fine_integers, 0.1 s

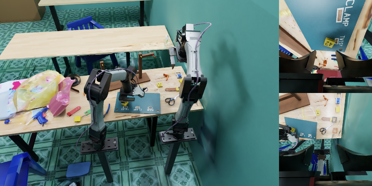R 274 -279 317, 48 -2 -88, -3 -100 0, 87. L 307 58 64, 14 -11 -98, -95 28 -16, 74. Camera -539 74 974, 69 -10 -72, -14 -99 0
27428,-27856,31674,30315,-432,7789,8700,30731,5828,6379,-18358,24827,-2646,7408

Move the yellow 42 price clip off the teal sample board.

27421,-27851,31683,30316,-432,7792,8700,30341,5746,6091,-18025,25069,-2191,7414
